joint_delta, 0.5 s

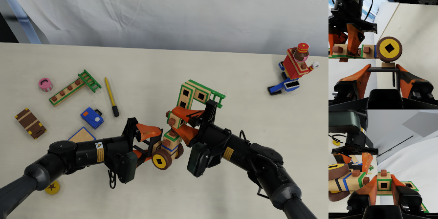R joints 8 81 -42 -66 -48 -8, 313 -57 302, 53 84 -14, 49 -16 86, 31. L joints -28 90 -42 74 -44 15, 287 -2 208, 33 -87 -36, -49 17 -85, 65. Camera -17 -42 989, 46 2 -89, 4 -100 0

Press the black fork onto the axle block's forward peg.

R500501500499500500469 L492497500498508497459
